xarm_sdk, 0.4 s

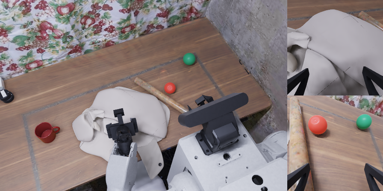R 451 -247 77, 92 -1 -38, 10 -95 28, 89. L 466 157 148, 76 -17 -63, -19 -98 3, 90. Camera -73 281 1308, 47 -21 -86, -40 -91 0
right.set_servo_cartesian([450.8, -246.9, 77.0, 143.5, -61.8, 39.4])
right.set_gripper_position(845)
left.set_servo_cartesian([466.1, 157.2, 147.6, 177.1, -51.1, -8.5])
left.set_gripper_position(846)

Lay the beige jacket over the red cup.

right.set_gripper_position(844)
left.set_servo_cartesian([530.0, 127.7, 132.9, 179.9, -49.7, -15.9])
left.set_gripper_position(843)
